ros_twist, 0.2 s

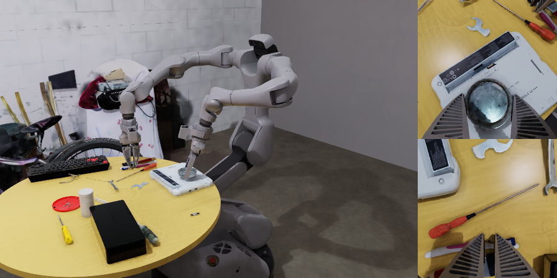R 373 -150 27, 1 6 -100, 99 -16 0, 18. L 209 115 59, 30 -17 -94, -51 -86 0, 91. Base. Camera 959 1580 816, -48 -81 -34, -86 51 0

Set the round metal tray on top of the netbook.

right_twist: {linear: {x: 0.000, y: 0.000, z: 0.000}, angular: {x: 0.00, y: 0.00, z: 0.00}}
right_gripper: {position: 0.019}
left_twist: {linear: {x: -0.002, y: 0.000, z: -0.015}, angular: {x: 0.00, y: 0.00, z: -0.01}}
left_gripper: {position: 0.087}
cmd_vel: {linear: {x: 0.000, y: 0.000}, angular: {z: 0.00}}
